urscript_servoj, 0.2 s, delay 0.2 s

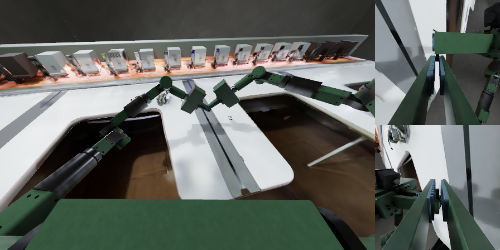R joints 5 62 -7 -66 132 61 29, 677 -143 892, 4 69 -73, -3 -73 -69, 8. L joints 15 96 -35 -60 -93 63 -51, 648 -129 890, -3 -87 -50, -1 -50 87, 7. Torso joints 544. Base. Head 0 46. Camera 138 -1 1280, 69 0 -72, 0 -100 0
servoj([0.0822, 1.0839, -0.1217, -1.1434, 2.3104, 1.0720, 0.5137]) # right
rq_move(231) # right
servoj([0.2612, 1.6777, -0.6136, -1.0405, -1.6227, 1.1027, -0.8879]) # left
rq_move(235) # left
set_torso([0.544])
set_base([0.000, 0.000, 0.0000])
set_head([0.0001, 0.7991])

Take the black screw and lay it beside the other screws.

rq_move(255) # right
rq_move(165) # left
set_base([0.000, 0.000, 0.0005])
set_head([-0.0001, 0.7966])
